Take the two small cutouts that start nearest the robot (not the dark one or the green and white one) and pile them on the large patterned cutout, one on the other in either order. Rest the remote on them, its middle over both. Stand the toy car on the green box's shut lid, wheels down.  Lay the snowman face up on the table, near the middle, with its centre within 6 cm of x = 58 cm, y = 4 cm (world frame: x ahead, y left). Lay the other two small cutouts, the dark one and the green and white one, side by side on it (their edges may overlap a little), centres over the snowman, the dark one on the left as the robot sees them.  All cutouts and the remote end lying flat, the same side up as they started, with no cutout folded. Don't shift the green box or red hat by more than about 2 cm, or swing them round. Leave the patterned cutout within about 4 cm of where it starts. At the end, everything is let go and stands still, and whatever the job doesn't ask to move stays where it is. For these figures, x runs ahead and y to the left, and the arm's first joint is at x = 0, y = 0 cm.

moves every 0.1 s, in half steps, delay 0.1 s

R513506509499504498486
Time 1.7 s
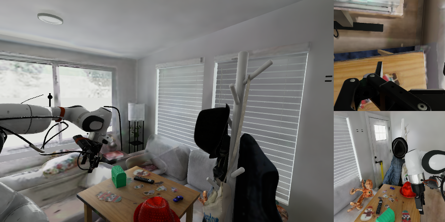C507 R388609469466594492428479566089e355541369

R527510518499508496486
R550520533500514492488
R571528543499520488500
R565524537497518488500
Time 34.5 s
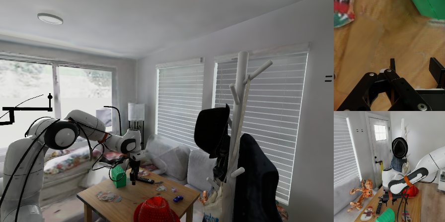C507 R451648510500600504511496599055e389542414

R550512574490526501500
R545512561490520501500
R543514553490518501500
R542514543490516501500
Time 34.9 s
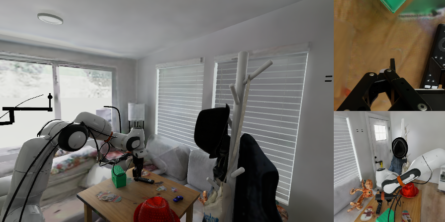C507 R455648520500600504522496597055e394546421

R541512537490514501500
R539512531490512501500
R535512524489510499500
R533514514489508499500
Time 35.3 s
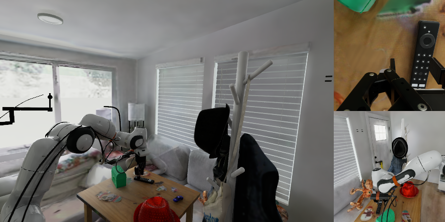C507 R457648527499600504528497596055e398549426

R530514511489506499500
R529514507491506498500
R531512507491506498500
R531514507489508499500
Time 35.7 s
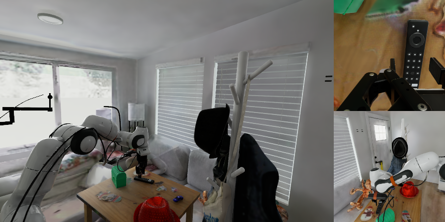C507 R459648530499600504531496595055e399552428

R528514505489506499500
R525514502489504499500
R524514496489502497500
R522514490489502497500
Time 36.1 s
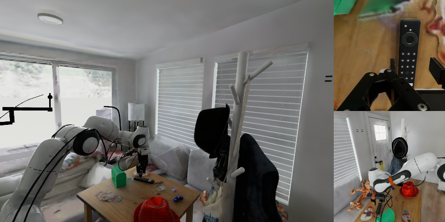C507 R459648532498600504533497594055e400553430

R522514488491502496500
R521514486491502498500
R521514486491502498500
R518512489491500498500
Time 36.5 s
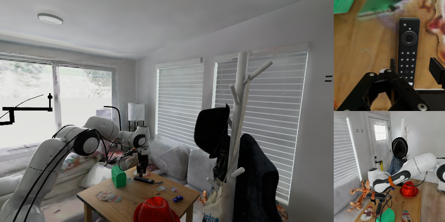C507 R461649531499600502534498594055e401554431

R511510495
R504504501
hold
hold
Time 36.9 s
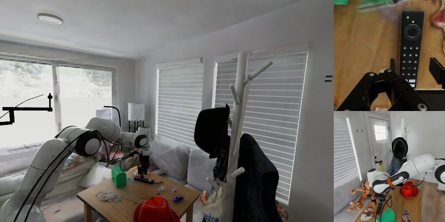C507 R462650531500600499534501594055e402555432

hold
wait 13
R501510496500502500500
R501520496
R501520496500504500500
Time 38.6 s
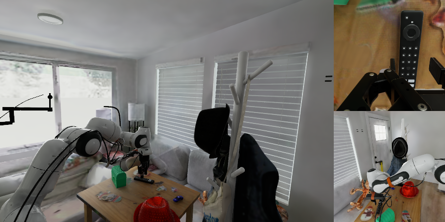C507 R462650530500600499534501594055e402555432

R502522499
R503522505
R506524509
R507526511
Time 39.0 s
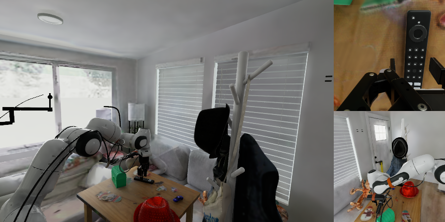C507 R462653529499600497535503594055e402555432

R507528513506502498500
R508528514506502498500
R508522514
R508518516
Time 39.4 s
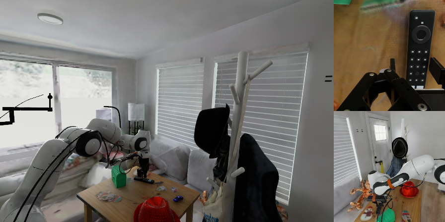C507 R462655528499600497535503594055e402555432

R508514516
R508512516
R508510516
R506512517
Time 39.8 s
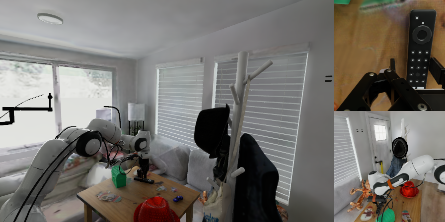C507 R462655529499600498535502594055e402555433

R505510513
R504508509
R502504506
hold
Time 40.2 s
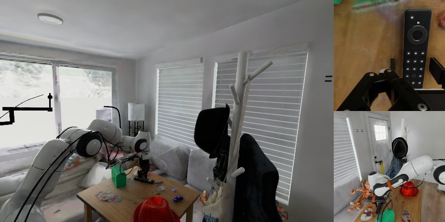C507 R463657530500600500535501594055e402556433

hold
R501496502
R501496502
R501496502
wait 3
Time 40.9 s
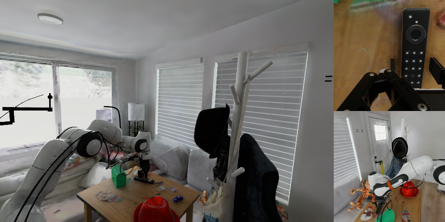C507 R463657530500600500536500593055e403556433

hold
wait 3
R498500499498500501460
R498500499498500501460
R498500499498500501460
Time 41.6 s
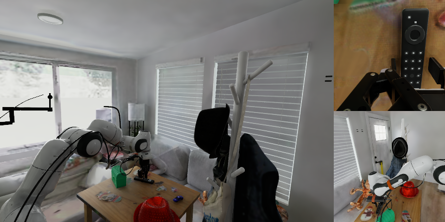C507 R463657531500600500536500593043e403556433

R498500499498500501460
R498500499498500501467
R498500499500500500467
R498500501500500500467
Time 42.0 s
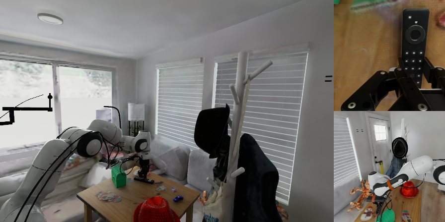C507 R463657530499600500536500593032e403556433

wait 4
R500490500
R500480500
R500466500
R500454500
R498454499
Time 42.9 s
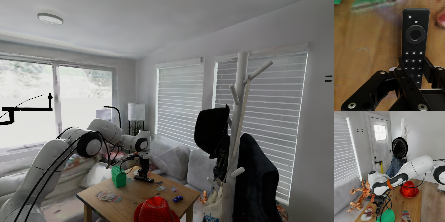C507 R463654531499600500536501593032e402556433

R497456497
R497468495
R496478493
R496486493
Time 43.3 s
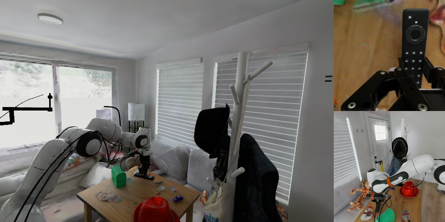C507 R463650531500600500536500593032e402556433

R496490493
R496490493
R496490493
R496490493
R496492493
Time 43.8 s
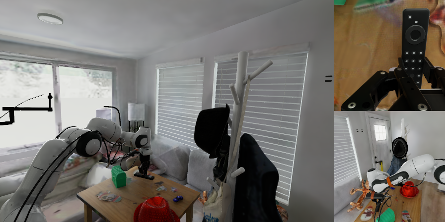C507 R463649531499600500536500593032e402555433

R497496495
R497500495
R498504494
R499504496
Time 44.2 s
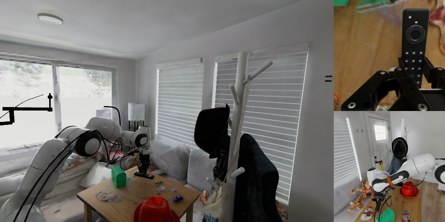C507 R462648531499600500536500593032e402555432

hold
hold
hold
hold
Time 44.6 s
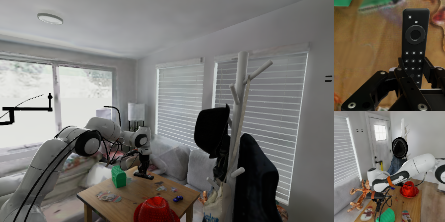C507 R462649530499600499536501593032e401555432

hold
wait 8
R494486493
R486470487
R475440474
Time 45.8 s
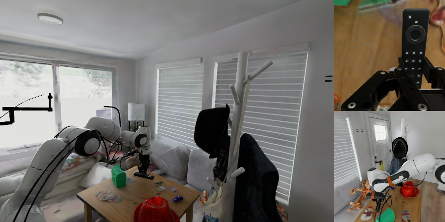C507 R462648530500600500536500593032e400553431

R463414460498498501490
R440398435498496501490
R423394417496496501490
R414422407496496501490
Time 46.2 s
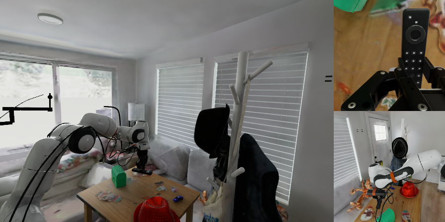C507 R457635526500600502535498594032e395548424

R413452403496496501490
R415480404494496502490
R438496427494496502490
R441502433
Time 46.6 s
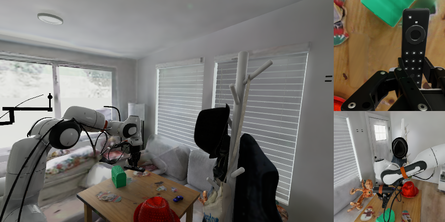C507 R446628514500600500533500594032e386541413

R440502435
R432500431500496500490
R447498446
R444500444
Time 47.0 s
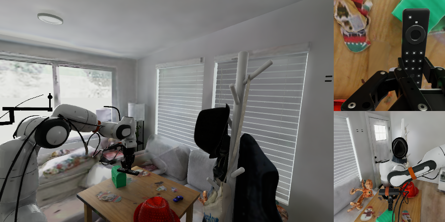C507 R437629505498600499532502595033e379538405

R441504441501496496490
R433510435
R448506451
R451520453501496498490
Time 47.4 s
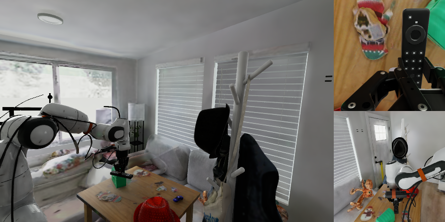C507 R429631496498600499530502595033e373537397

R453534454
R452550450
R464540464
R464544466501496496490
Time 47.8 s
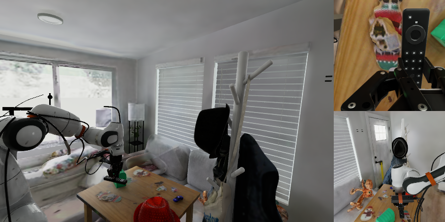C507 R422638489498600499529502596033e369536390

R465544468503496495490
R465544470
R471532477
R479528483
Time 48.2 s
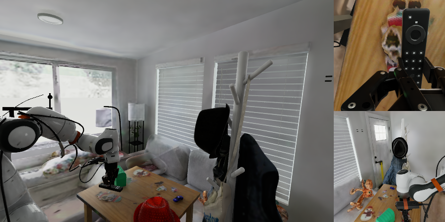C507 R417646484498600499528501596033e366536387

R485522489
R486520493
R489518497
R490510501
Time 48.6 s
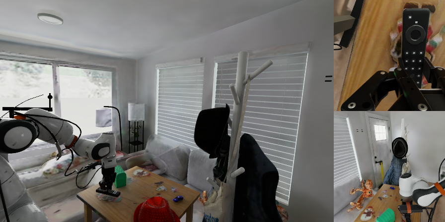C507 R415651481499600500528501596033e365537385

R495508503
R496506507
R498506509
R498508509
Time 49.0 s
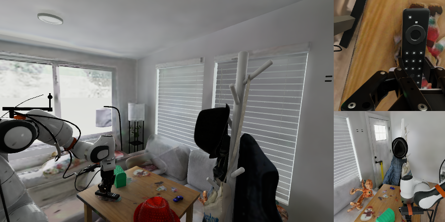C507 R415653480499600500528500596033e365537385

R499508511
R499504511
R499500513
R500498515499498498518
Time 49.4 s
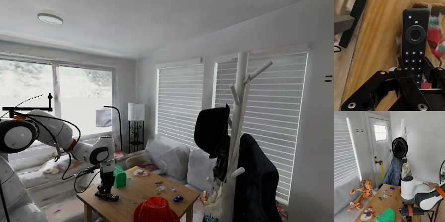C507 R415655480499600500528500596033e365537385

R500496515499498498518
R500496515499498498518
R501496512498500499512
R503496512
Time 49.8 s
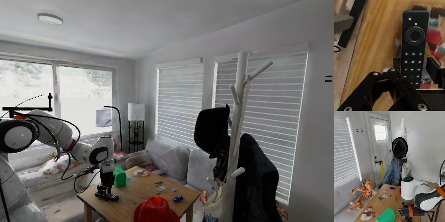C507 R414655481500600501527500596051e365537386

R506498507
R507500502
R506500498
R503500497
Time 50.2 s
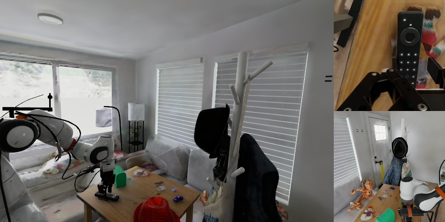C507 R415654482500600501527500596050e365536387

R501500496
R498498494
R498498494
R499498496
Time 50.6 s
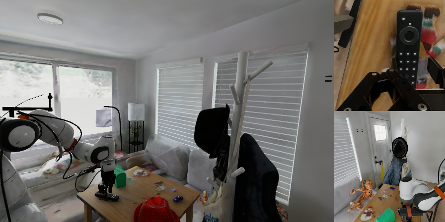C507 R415655482499600500528501596050e365536388

R501498496
hold
hold
hold
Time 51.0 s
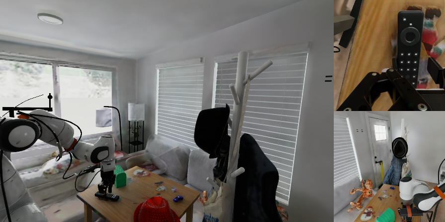C507 R414655482499600499528501596050e365536388

hold
hold
hold
hold
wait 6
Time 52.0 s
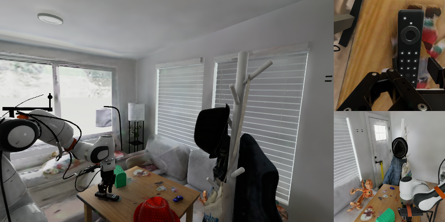C507 R415654482500600499528501596050e365536387

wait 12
R499484502
R499466502
R517450508500496500480
R533436514500494500480
R558450526501490502482
R579472533501486502492
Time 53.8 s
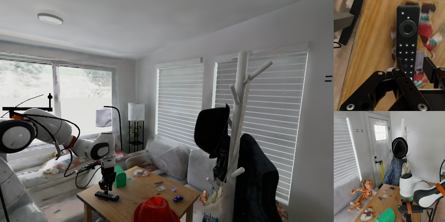C507 R418647482501600500527499596030e365537386

R588492535499484502500
R594508542497482503500
R595514548495482505500
R597516555495482505500
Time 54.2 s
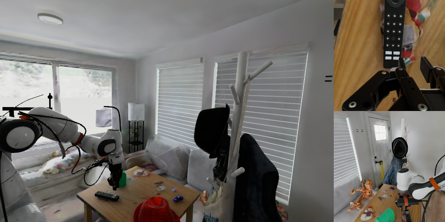C507 R430644485502600501521498598030e369536390

R596516566497480505500
R592516575497480505500
R585516581497478503500
R570516593497478503500
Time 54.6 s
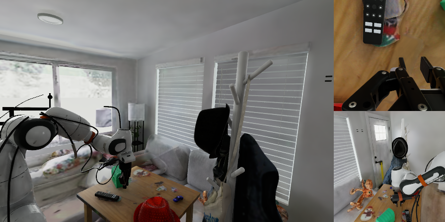C507 R443645492502600501513498599030e377537399

R555518601497478503500
R544518606495480505500
R530518614495480505500
R517518620495480503500
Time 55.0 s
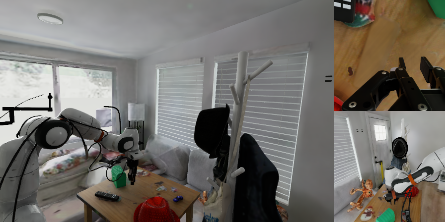C507 R450645504501600501506499600030e385540409

R509520622497480503500
R503522623497480503500
R503522623497480505500
R505524621497480505500
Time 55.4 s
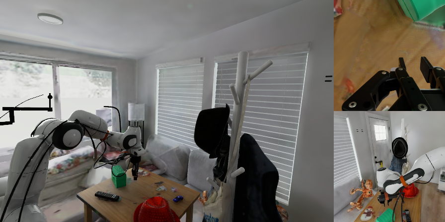C507 R450645519502600501498499600030e391544419

R506524620497480505500
R506526620495480503500
R506528620495480503500
R505530623497480503500
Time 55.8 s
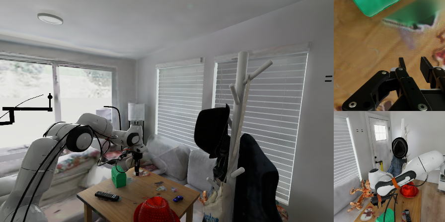C507 R451646533502600501491499600030e395551429

R506532625497482505500
R504532617497482505500
R503532592497486505500
R503530582499486502500
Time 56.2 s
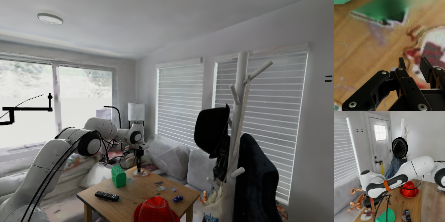C507 R451647547501600500484500599030e399559439

R502528572499488502500
R501526566499488502500
R499526560497488503500
R498528554497490505500
